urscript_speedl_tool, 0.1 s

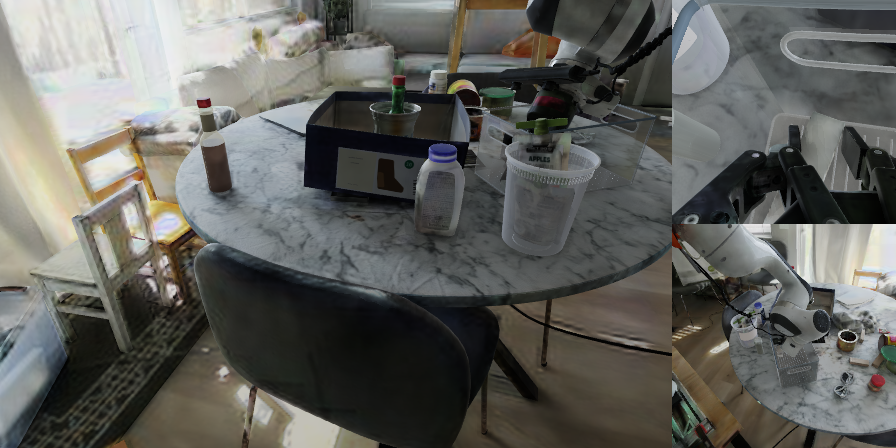R 313 334 701, -49 75 -44, -43 23 87, 37. Camera 358, -2 51 86, 100 3 0

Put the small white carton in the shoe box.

speedl(in_tool([-0.004, 0.005, -0.004, -0.07, -0.03, 0.03]), a=5)
rq_move(147)
